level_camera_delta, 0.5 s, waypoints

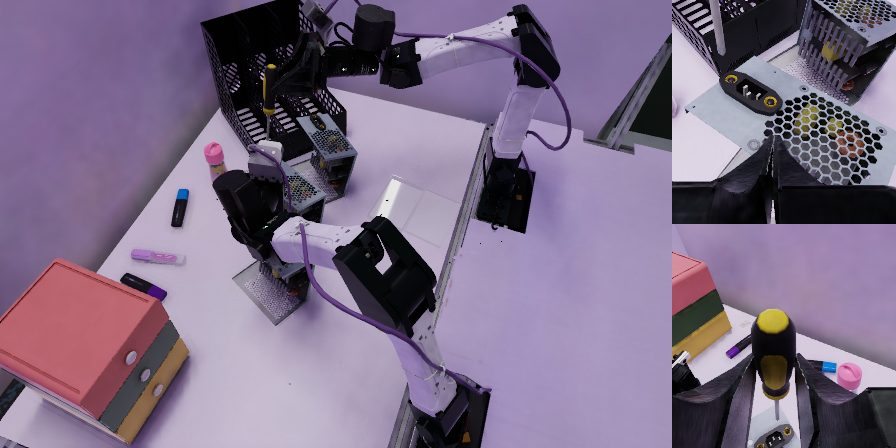R -116 597 786, -96 -12 -26, -27 14 95, 26. L -124 773 690, 17 20 97, 98 2 -18, 0. Camera 942, 0 80 60, 100 0 0

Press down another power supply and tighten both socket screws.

R499521508513432513474 L500502498497499497501
